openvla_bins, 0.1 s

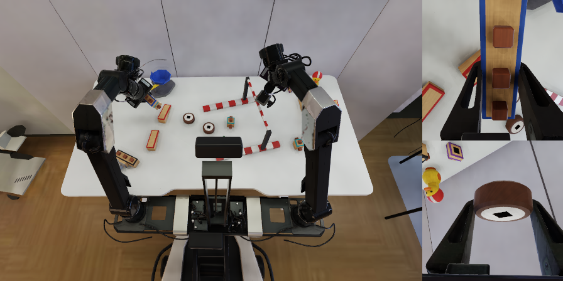R 245 -238 885, 20 -22 95, -83 -56 4, 51. L -260 -176 927, 12 1 99, 64 -77 -7, 31. Camera 859, -2 -47 -88

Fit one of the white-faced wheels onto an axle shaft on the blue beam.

109 130 117 139 117 128 27 147 130 119 130 139 111 0
